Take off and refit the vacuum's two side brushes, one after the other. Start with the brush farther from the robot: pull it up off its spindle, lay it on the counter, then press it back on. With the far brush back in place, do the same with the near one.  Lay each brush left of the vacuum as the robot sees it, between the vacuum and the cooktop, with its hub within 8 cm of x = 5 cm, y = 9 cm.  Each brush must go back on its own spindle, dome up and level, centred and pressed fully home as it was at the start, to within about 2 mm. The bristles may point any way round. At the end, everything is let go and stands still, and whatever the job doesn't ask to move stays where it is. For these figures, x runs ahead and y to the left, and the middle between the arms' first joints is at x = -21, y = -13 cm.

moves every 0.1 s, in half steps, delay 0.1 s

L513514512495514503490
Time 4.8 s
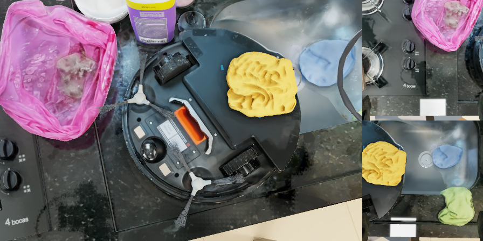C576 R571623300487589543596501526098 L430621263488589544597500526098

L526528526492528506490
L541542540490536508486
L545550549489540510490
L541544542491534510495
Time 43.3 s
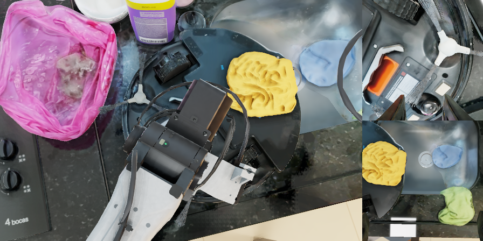C576 R571623300487589543596501526098 L502668273508599513459515410035

L520494480506534502500
L514496487506534502500
L511500490503534503500
L508498494504524501500
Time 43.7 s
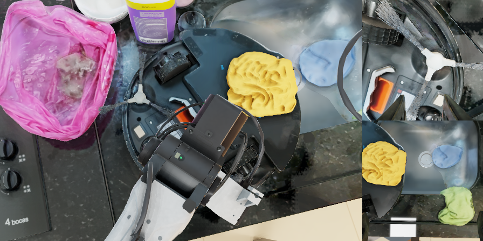C576 R571623300487589543596501526098 L504670270508599512445514418035

L505500497503526503500
L502506499501528504500
L502512501501532504500
L502512501499528504500
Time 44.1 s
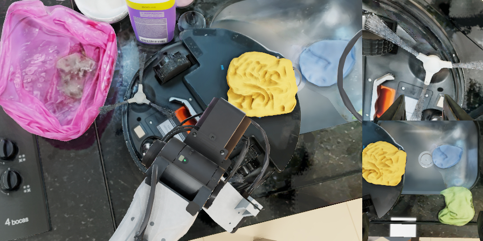C576 R571623300487589543596501526098 L505670270508599511435514425035

L502516501498536506500
L502516501498544508500
L502510501498534506500
L502504501499522502500
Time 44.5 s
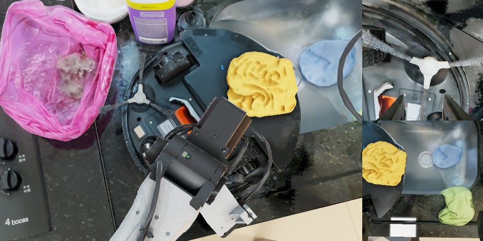C576 R571623300487589543596501526098 L505673269507599509423510437035

L503498503500512500500
L503498503500508500500
L503498503
L503498503
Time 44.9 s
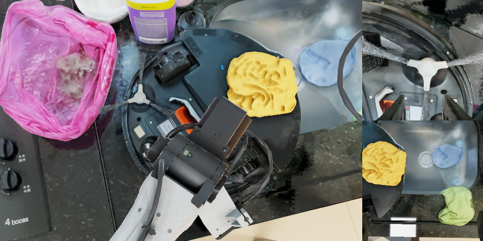C576 R571623300487589543596501526098 L505673269506599508420510441035

L503498503
L503496503
L503496503
L505496505
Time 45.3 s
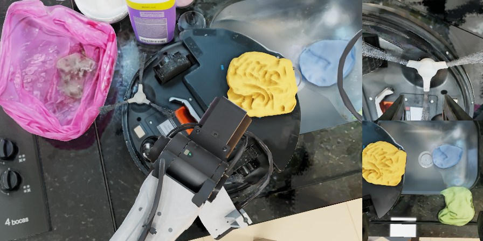C576 R571623300487589543596501526098 L505673269506599508419510442035

L505496505
L505494505
L503494503
L501496502
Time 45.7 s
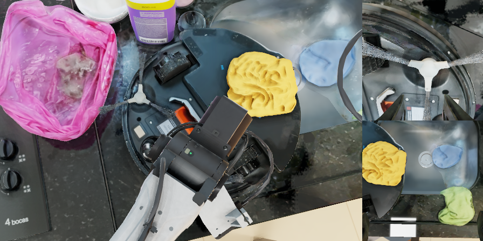C576 R571623300487589543596501526098 L505673270507599508419510442035

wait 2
L502516499497498503500
L503528497492496506500
L503532495492496506500
L501530496492496506500
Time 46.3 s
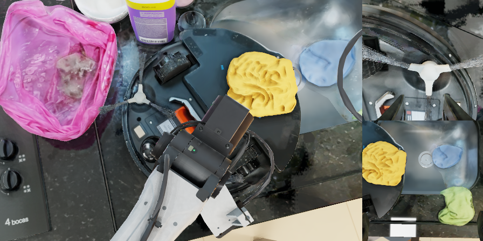C576 R571623300487589543596501526098 L505676269505600505419507441035

L499524496494496507500
L497524497494496507500
L499522498495496505500
L498518499497498505500
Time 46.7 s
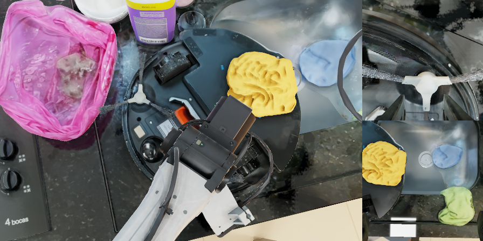C576 R571623300487589543596501526098 L505679269502600501419503441035

L496518499497498505500
L496518499497498505500
L498516499
L498510499
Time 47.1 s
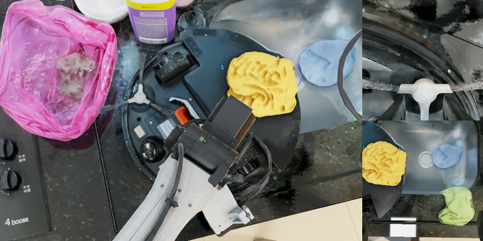C576 R571623300487589543596501526098 L505682269501600499419500441035

L498506499
L498506499
L498506499
L498506499
L498504499
L496504499
L496504501
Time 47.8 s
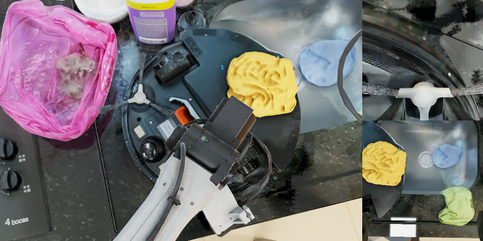C576 R571623300487589543596501526098 L505682268500600498420499440035

L496504501
L496504499
L497504497
L497502497
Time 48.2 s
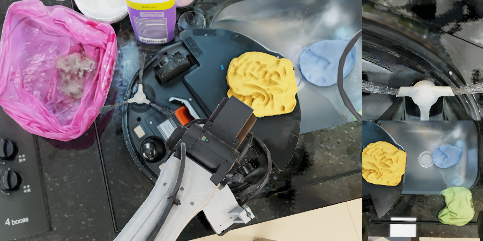C576 R571623300487589543596501526098 L505682269500600499420499440035

L497502497
L497502497498500501464
L499502498499500502464
L501502498500500500479
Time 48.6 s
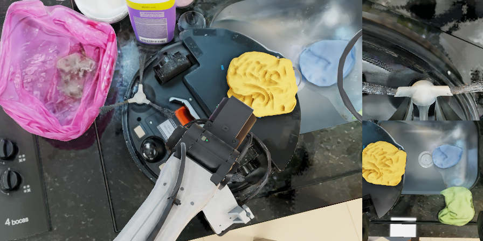C576 R571623300487589543596501526098 L505682269499600499420499440022

L499502498500500500479
L499502498500500500479
L500490500502500499490
L502478501505500495490
L503462503510500492490
L505448505513500489490
L505440505516500488490
L505436505516500486490
L507446506514500487490
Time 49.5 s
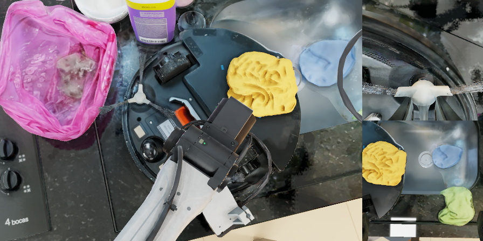C576 R571623300487589543596501526098 L505679269502600503420503440022

L505462505509500490490
L503474503506500493490
L503476503506500493490
L505476503506500493490
L503476503506500493490
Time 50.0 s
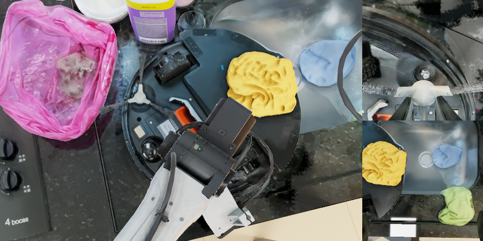C576 R571623300487589543596501526098 L505677269503600505420505440022

L503478503503500495490
L503484503
L504492501
L504494501
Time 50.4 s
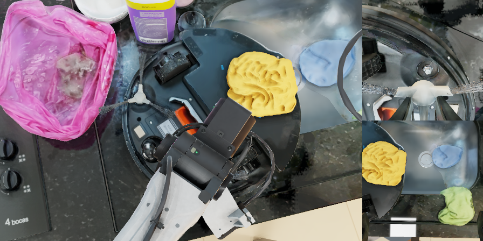C576 R571623300487589543596501526098 L506675269505600506420508440022

L503494503
L503494503
L503494505
L503494505
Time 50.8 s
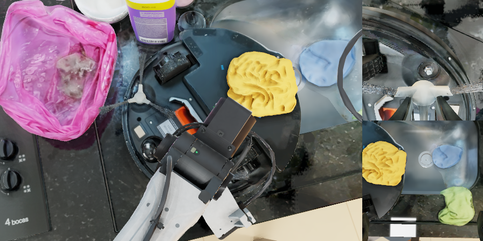C576 R571623300487589543596501526098 L506674269506600507420509440022

L501496502
hold
hold
hold
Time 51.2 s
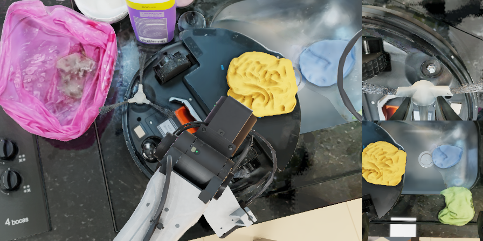C576 R571623300487589543596501526098 L506674270506600507420509441022

L470494496500488500490
L442488493498476501490
L432488490496474501490
L420504483493472504490
L415520477490472506490
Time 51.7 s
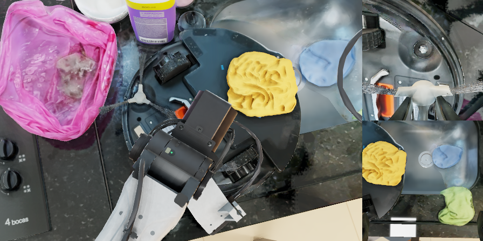C576 R571623300487589543596501526098 L498669271507599510427512432022

L404524472488472505490
L430520475489478503490
L430520475489480503490
L426524474489478503490
